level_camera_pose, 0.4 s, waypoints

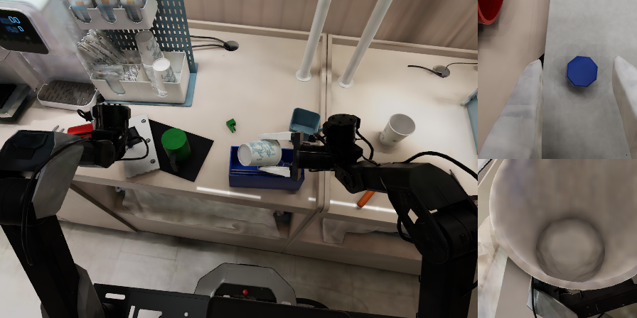R 59 615 330, -94 27 21, -1 62 -79, 68. L -336 687 413, -28 77 58, 89 -1 45, 39. Camera 762, 0 89 45, 100 0 0
R515654332406527521499562421068 L416672353472577558589499545039

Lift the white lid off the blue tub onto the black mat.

R515654332406527521499562421066 L418671354456577547572499569040
